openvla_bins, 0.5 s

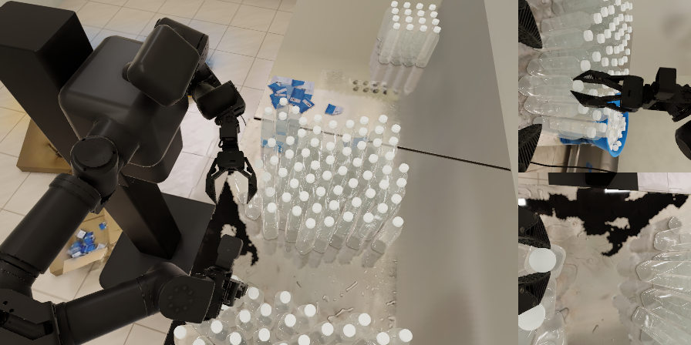R -72 305 950, 12 22 97, 95 27 -18, 29. L -78 103 983, 3 97 -23, -100 3 -2, 86. Camera 1148, 0 -55 -84

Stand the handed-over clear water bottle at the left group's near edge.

128 117 120 128 128 128 0 128 128 128 128 128 128 230
